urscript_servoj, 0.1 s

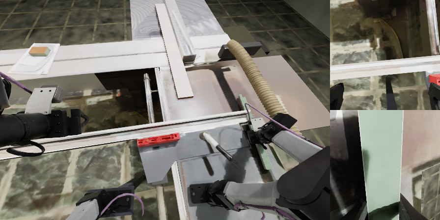R joints -47 101 52 -15 14 -50, 230 -536 33, 11 -48 -87, -3 -88 48, 26. L joints 13 74 89 -79 6 11, 271 274 295, 45 0 -89, 1 -100 1, 90. Camera 133 -5 637, 42 -5 -90, -6 -100 3
servoj([-0.8160, 1.7678, 0.9058, -0.2545, 0.2502, -0.8716]) # right
rq_move(182) # right
servoj([0.2269, 1.2884, 1.5577, -1.3826, 0.1110, 0.1932]) # left
rq_move(0) # left

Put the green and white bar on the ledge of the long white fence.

servoj([-0.8814, 1.6169, 0.7854, -0.2801, 0.3031, -0.8303]) # right
rq_move(255) # right
